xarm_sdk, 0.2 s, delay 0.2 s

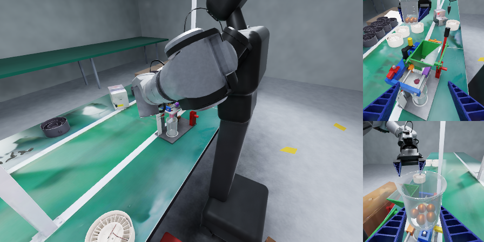R 334 -32 325, -19 98 -8, 98 19 -1, 51. L 238 173 301, 24 -89 -38, -97 -26 -1, 83. Camera -163 769 644, 41 -72 -56, -87 -50 0
right.set_servo_cartesian([334.4, -31.9, 325.5, -171.9, -85.3, 92.8])
right.set_gripper_position(420)
left.set_servo_cartesian([237.8, 173.3, 301.0, -179.2, -67.9, -75.6])
left.set_gripper_position(686)

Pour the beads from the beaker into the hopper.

right.set_servo_cartesian([336.4, 20.7, 325.0, -179.4, -82.1, 101.8])
right.set_gripper_position(82)
left.set_servo_cartesian([237.8, 173.3, 301.0, -179.3, -67.8, -75.5])
left.set_gripper_position(689)
